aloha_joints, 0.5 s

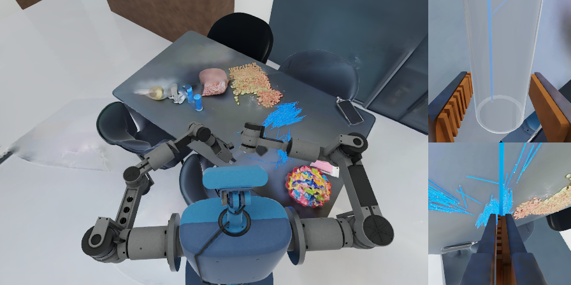R joints 24 93 -70 53 99 -55, 477 -167 155, 61 -32 -73, 71 63 32, 0. L joints -15 99 -44 -116 64 20, 421 -41 58, -9 -59 -80, -89 -31 33, 38. Camera -113 48 1114, 51 0 -86, -4 -100 -2
[-0.258, 1.726, -0.764, -2.030, 1.125, 0.350, 0.56, 0.413, 1.625, -1.229, 0.926, 1.728, -0.967, 0.00]

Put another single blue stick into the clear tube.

[-0.265, 1.727, -0.776, -2.026, 1.122, 0.347, 0.38, 0.330, 1.741, -1.150, 0.857, 1.739, -0.915, 0.00]
